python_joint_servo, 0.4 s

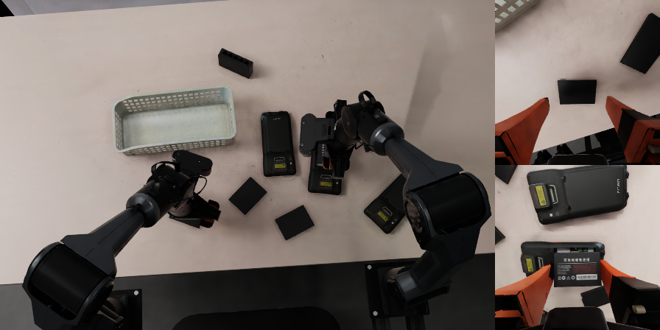R joints 15 106 -56 8 41 -73, 312 -198 50, 8 8 -99, 98 -18 7, 72. L joints -41 98 -47 -3 44 -10, 207 128 47, 1 0 -100, -43 -90 0, 92. Camera 2 17 1105, 26 -3 -96, -10 -99 0
right.servo_j([0.259, 1.843, -0.978, 0.134, 0.715, -1.270])
right.gripper.move(0.072)
left.servo_j([-0.711, 1.704, -0.816, -0.046, 0.777, -0.176])
left.gripper.move(0.092)

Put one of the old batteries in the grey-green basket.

right.servo_j([0.259, 1.851, -0.971, 0.136, 0.702, -1.268])
right.gripper.move(0.053)
left.servo_j([-0.714, 1.726, -0.808, -0.051, 0.752, -0.167])
